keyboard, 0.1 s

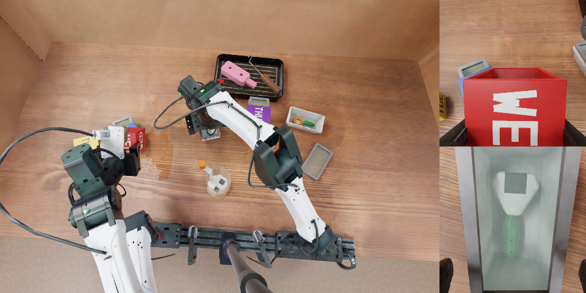R -29 793 388, 1 99 15, 97 -5 23, 91. L -242 641 253, 4 58 82, 100 0 -5, 55. Camera 858, 1 93 37, 100 -1 0

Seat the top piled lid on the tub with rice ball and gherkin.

R> d4 r4 s8 i3 j1 L> x41
